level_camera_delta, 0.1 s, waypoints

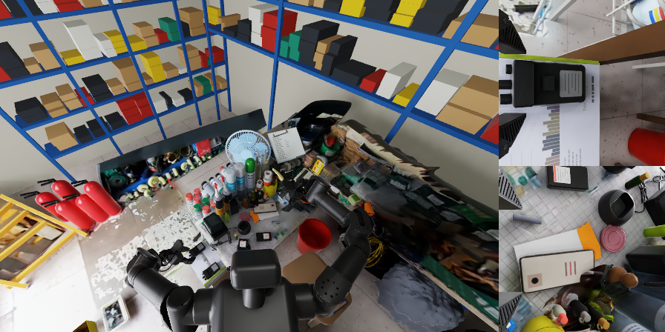R 205 1119 670, -44 90 1, 1 0 100, 95. L -383 1426 464, 42 83 36, 66 0 -76, 71. Camera 1255, 0 75 66, 100 0 0

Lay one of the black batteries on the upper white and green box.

R499500499500501500501 L495456488499501501501
